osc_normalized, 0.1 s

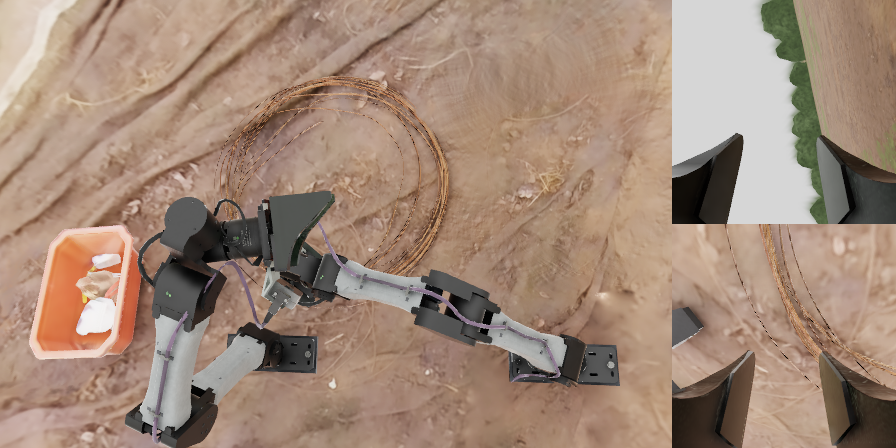R 158 226 339, 17 48 -86, 82 -55 -15, 53. L 197 95 834, 14 -99 -6, 26 10 -96, 61. Camera -33 -64 1575, 25 18 -95, 4 -98 -18

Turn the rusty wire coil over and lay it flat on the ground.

[0.001, -0.002, -0.002, 0.000, 0.000, 0.000, -0.24, 0.000, 0.000, 0.000, 0.000, 0.000, 0.000, -0.41]
